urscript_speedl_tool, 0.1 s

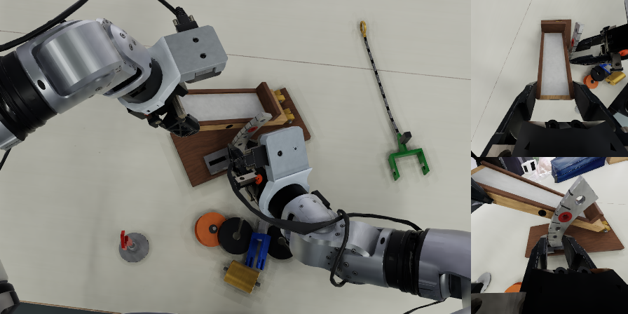R 8 628 249, -47 43 77, 88 26 39, 22. L -62 553 269, 33 94 14, 39 0 -92, 52. Camera 681, 0 94 35, 100 0 0

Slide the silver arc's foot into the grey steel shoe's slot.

speedl(in_tool([-0.006, -0.019, 0.000, 0.00, 0.00, 0.00]), a=5) # right
rq_move(218) # right
speedl(in_tool([0.000, 0.000, 0.000, 0.00, 0.00, 0.00]), a=5) # left
rq_move(123) # left
